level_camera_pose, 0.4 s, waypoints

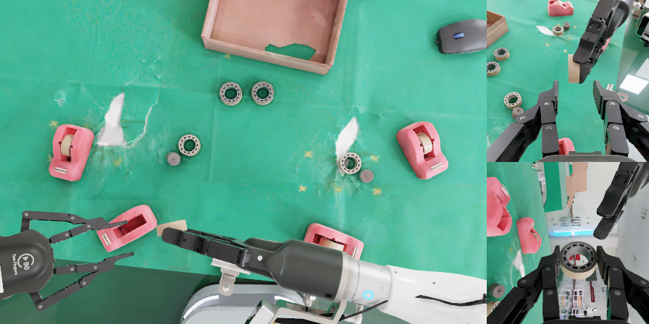R -106 537 -77, -97 6 23, -5 -100 7, 42. L -171 503 -79, 87 47 15, 21 -8 -97, 38. Camera 709, -1 100 5, 100 1 0
R473634231403506523495400507042 L457626230587547515521492403038

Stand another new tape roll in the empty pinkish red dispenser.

R473634231403506523495400507031 L460627231587547515521492403038
